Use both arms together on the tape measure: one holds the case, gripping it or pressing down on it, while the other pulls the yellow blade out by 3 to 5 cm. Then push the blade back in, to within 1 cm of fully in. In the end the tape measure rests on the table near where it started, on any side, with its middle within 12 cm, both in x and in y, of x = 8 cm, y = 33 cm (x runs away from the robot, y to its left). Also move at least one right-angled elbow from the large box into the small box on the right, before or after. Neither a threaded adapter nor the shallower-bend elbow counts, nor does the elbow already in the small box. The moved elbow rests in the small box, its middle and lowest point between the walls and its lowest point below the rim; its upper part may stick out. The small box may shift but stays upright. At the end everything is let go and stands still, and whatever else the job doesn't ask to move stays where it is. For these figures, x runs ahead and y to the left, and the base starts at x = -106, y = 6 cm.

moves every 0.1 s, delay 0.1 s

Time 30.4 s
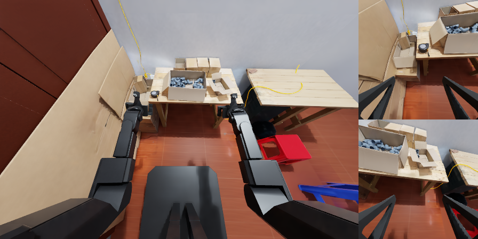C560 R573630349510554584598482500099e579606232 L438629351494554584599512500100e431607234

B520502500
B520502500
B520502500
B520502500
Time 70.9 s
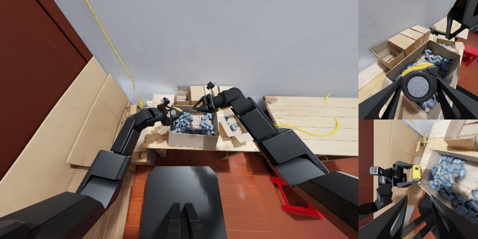C560 R517607327419558507557576531048e600589259 L492622331575546548556495417067e422603240

R513500500501501495500e514489502 L464493479493488508490
R513500501501501495500e514488503 L465490480493488507490
R513500499501500494500 L466488481493488507490
R509499500501500496500 L466489481493488507490
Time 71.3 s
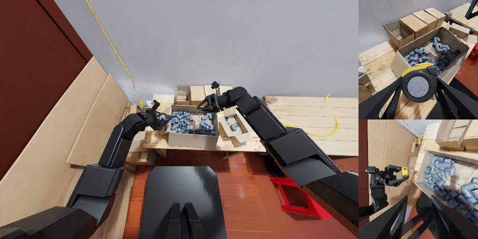C560 R524607327423563510563572530048e605586258 L474623323556564552573491432067e418603227

R507499499501499496500 L467491481493488507490
R510501500501500495500 L467494481493488507490
R511500500501500495500 L471499484493488508490
R511500499501500495500e513487503 L474504485492488508490
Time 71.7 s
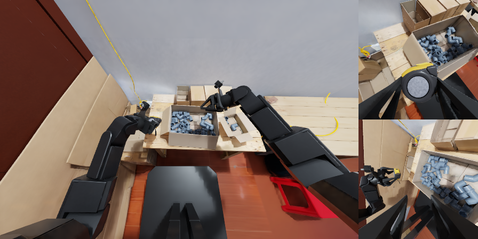C560 R528607327426567511566569530048e608583258 L460624316538577551586492449067e417602219

R511500500501501494500e513486504 L479518487492489507490
R512500499501500494500 L481530488492489507490
R509499500501499496500 L492547489491490505490
R509501499501500495500 L501559492491491504490
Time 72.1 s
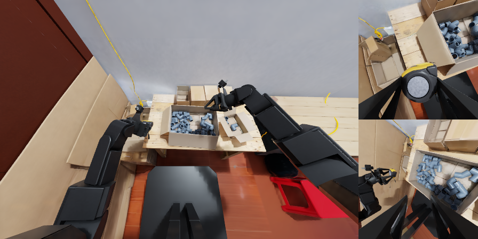C560 R533607327431571512571564529048e612580258 L449629313521585549593498463067e417602215

R511501500501501494500 L508564492490492502490
R510500499501500495500 L511564491489493502490
R510500500501500495500e510487503 L510548494493496501490
R511500500501500495500e511486503 L510533496496500499490
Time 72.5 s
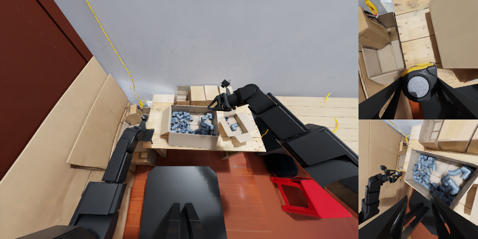C560 R538607327436575514575559528048e615577258 L447654311508591541597502477067e425605214

R511500499501499495500 L507518501
R507500499500500497500 L506514503
R502501499 L507509505
R502500500501499498500 L508506505
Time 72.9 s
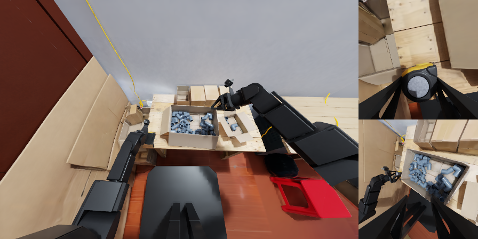C560 R542607327439578515578556528048e618574258 L447663309508592539598501478067e426606215

L509501506
L509500505
L509500505501501500529
L509500505501501500529
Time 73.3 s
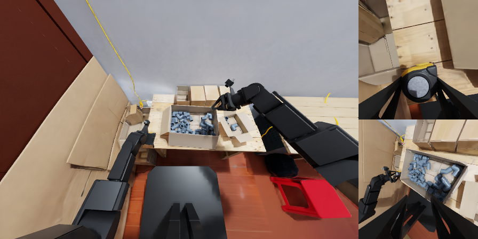C560 R543607327440579515579555528048e619573258 L447664309508592539597501478069e426606215

L510500504500501499524
L510500503500501499506
L507500502
L503500500
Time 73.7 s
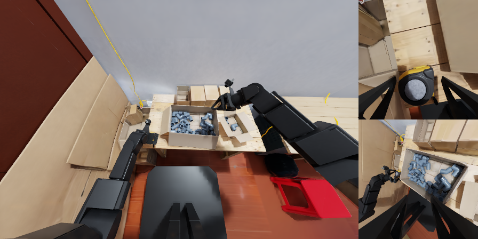C560 R543607327440579515579554528048e619573258 L448663311508591540597501477095e426606216

hold
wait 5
L498477496
L497454491
L497433493504500499500
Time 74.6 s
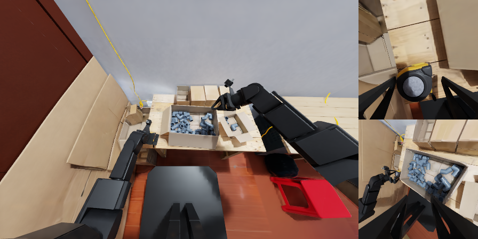C560 R543607327440579515579554529048e619573258 L449660309508593536597501476095e427606216

L493433488504499500500
L491460490503500501500
L493482495
L493498494
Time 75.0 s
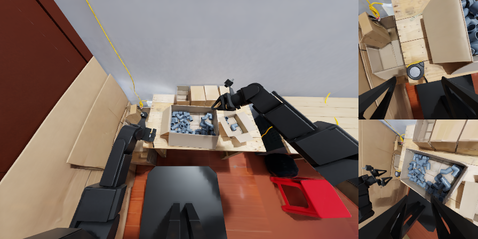C560 R543607327440579515579554529048e619573258 L450640308509591540597501476095e426605213

L493501494
L493501493
L493501493
L494501494
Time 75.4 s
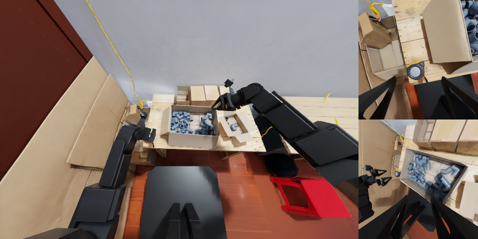C560 R543607327440579515579554529048e619573258 L449640308509591540597501476095e425605213

L498499497
L500498500
L500498500
hold
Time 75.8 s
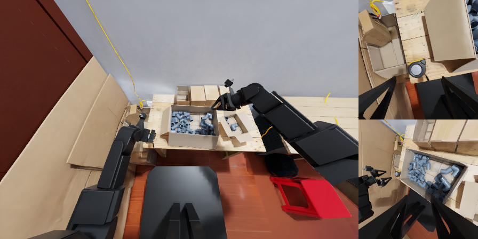C560 R543607327440579515579554529048e619573258 L448641307508591540597502477095e425605211

hold
hold
hold
hold
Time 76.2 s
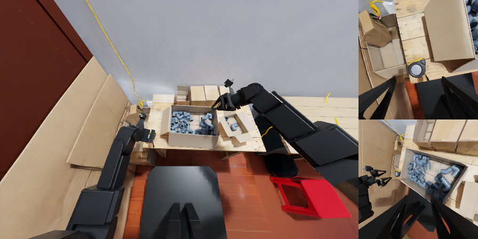C560 R543607327440579515579554529048e619573258 L448641307508591540597502477095e425605211

hold
hold
hold
hold
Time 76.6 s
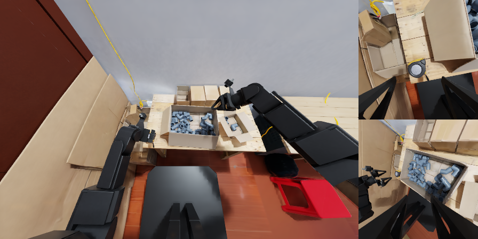C560 R543607327440579515579554529048e619573258 L448641307508591540597502477095e425605211

hold
hold
hold
hold
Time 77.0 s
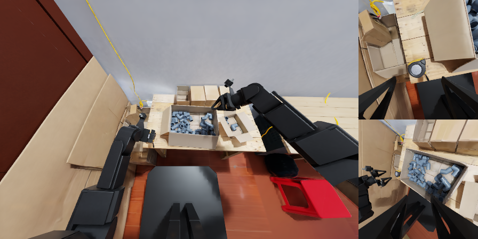C560 R543607327440579515579554529048e619573258 L448641307508591540597502477095e425605211

done
